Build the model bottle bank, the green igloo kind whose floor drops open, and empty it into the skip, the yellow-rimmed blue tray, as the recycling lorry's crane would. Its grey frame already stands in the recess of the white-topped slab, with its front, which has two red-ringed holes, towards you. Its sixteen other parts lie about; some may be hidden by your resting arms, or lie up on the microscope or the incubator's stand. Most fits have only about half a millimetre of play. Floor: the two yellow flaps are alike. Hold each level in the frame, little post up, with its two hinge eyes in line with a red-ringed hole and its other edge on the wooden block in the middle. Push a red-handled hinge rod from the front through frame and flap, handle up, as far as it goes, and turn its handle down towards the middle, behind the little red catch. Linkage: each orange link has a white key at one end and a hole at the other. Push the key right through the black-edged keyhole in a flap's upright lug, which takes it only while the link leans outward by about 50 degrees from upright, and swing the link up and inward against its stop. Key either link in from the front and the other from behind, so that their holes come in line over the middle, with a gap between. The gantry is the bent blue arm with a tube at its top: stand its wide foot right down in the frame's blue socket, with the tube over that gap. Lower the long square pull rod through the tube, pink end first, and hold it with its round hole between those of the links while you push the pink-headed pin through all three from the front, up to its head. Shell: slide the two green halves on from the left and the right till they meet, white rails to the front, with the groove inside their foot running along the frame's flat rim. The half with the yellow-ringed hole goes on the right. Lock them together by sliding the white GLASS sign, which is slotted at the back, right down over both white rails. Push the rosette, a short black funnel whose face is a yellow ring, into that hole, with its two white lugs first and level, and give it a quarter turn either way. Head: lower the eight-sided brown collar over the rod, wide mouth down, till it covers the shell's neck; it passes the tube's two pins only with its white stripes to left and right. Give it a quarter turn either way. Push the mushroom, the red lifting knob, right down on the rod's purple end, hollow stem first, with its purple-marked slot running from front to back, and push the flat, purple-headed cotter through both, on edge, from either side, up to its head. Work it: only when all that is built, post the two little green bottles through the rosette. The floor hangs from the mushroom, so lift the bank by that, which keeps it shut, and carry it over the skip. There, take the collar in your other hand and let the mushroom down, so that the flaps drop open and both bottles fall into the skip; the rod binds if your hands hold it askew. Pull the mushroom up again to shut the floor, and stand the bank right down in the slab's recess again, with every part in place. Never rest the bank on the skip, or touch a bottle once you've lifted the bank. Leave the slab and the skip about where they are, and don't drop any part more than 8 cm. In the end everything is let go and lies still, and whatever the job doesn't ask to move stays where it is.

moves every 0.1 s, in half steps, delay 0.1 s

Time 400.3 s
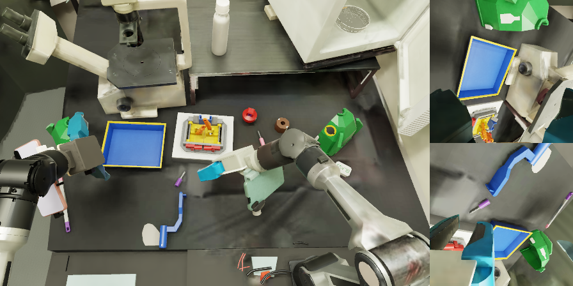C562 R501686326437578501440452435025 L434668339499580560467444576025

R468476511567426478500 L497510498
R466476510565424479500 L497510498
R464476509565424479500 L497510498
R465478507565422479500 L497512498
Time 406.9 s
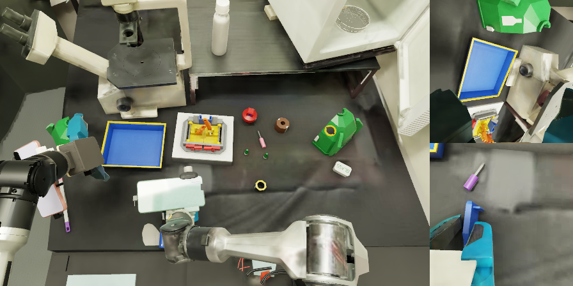C562 R486707312497587550600500506020 L433669339499581559466444576025

R503502502
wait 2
R502502501499500497494
R502502501499500497494
R502502501500500500490
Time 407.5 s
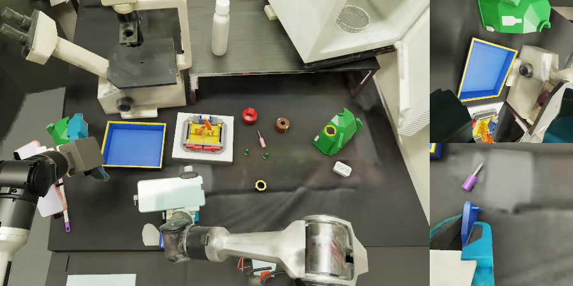C562 R486707312498587550600499505016 L433669339499581559466444576025

R500498500500500500491
R500498500500500500494
R500498500500500500495
R500498500500500500495
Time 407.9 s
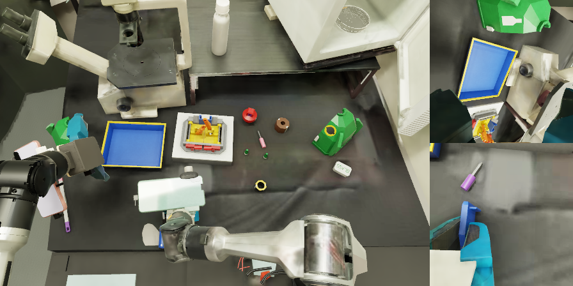C562 R486707312498587550600499505007 L433669339499581559466444576025

R498498499500500500495
R500498500500500500504
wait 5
R500494500 L515508498497496489500
R500492500 L532516494494492480500
R500482500 L556516490488482462507
R500470500 L570514485484474450507
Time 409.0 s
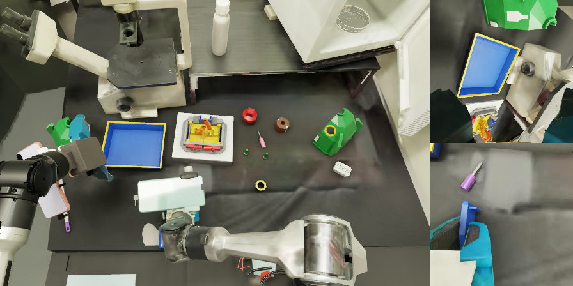C562 R486707312498587550600499505007 L436670339502581558460448575027

R495428509500506512500 L583496480479464438507
R491390518501512522500 L590474480480458434500
R490370539503516533500 L592450484481454432506
R494370555507518537500 L594436485481452432500
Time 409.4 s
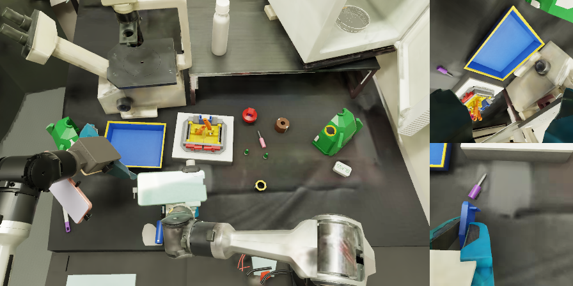C562 R485697314495586551600505502007 L448669336518583552431473567036

R497392581512518538500 L595442490478450433506
R498412599517518537500 L597452494478450433500
R493432618523514535500 L595486498479454442500
R491444626527508533500 L592512503481460451500
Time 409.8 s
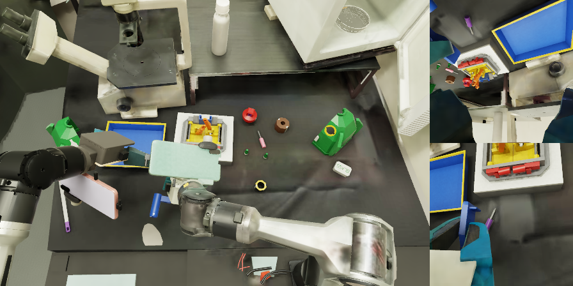C562 R486682328485581557597523492007 L462662335532580551410509543042

R496454629531500526500 L571526506488472467500
R500454629532494520500 L551530505490480478500
R507440622536488515500 L530518504495490490500
R513426616539482510500 L517506503
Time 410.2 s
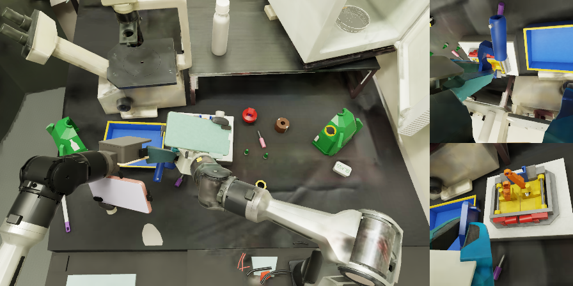C562 R488677350478569569593535495007 L473666336538577551408529526042

R507438572528486508500 L506500501
R498456534517490506500
R491474506507494504500
R488482497503496507500
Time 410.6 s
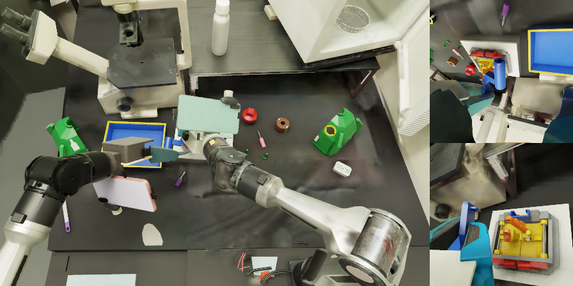C562 R490670362473558576593537505007 L474666336539577550408531524042

R489484495501498506500
R491484495501498506500
R491484495501498506500
R491484495
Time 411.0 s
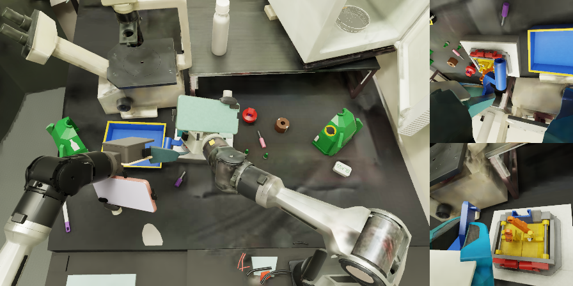C562 R490670362472558576593537506007 L474666336539577550408530524042

R491484495
R491484495501498506500
R491484495501498506500
R491484495501498506500
R490486496
R492490498
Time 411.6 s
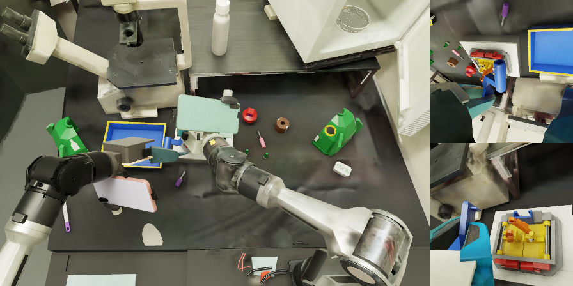C562 R490669362471558577592538506007 L474666336539577550408530525042

R495494497
R495496497
R495496497
R497496498
R497496498
R497496498
R496496500
R497496498
R497496498
R497496498
R497496498
R497496498
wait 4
L510506504499500497500
L517514506498498496500
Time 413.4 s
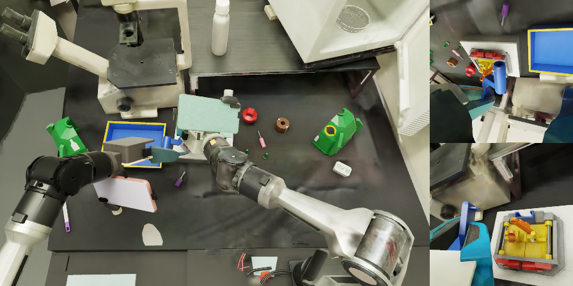C562 R489669362471557577592539506007 L474666336539577550408530525042

L516514505
L514518504
L508524502
L507526504
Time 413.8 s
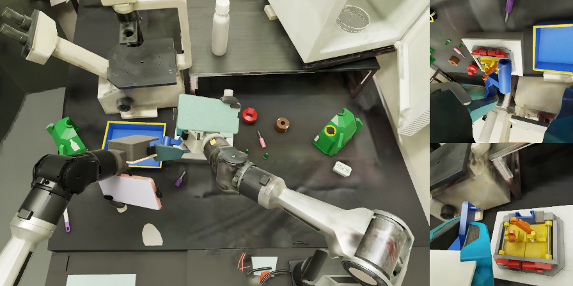C562 R489669362471557577592539506007 L477667338540576551408531525042

L505528503
L505528503
L505528503
L504526500
